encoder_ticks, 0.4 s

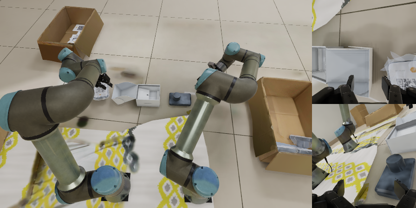R joints 61 -31 47 -34 -73 36, 566 -274 109, -65 69 -31, 74 48 -47, 88. L joints 102 -66 95 -111 -122 16, 569 320 124, -2 -53 -85, 2 84 -53, 53. Camera -126 -11 1005, 54 2 -84, 2 -100 -1
2746,1690,2579,1660,1217,2462,88,3204,1294,3129,787,662,2233,53

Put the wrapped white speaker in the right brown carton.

2746,1690,2579,1660,1217,2462,88,3206,1293,3123,795,663,2236,53
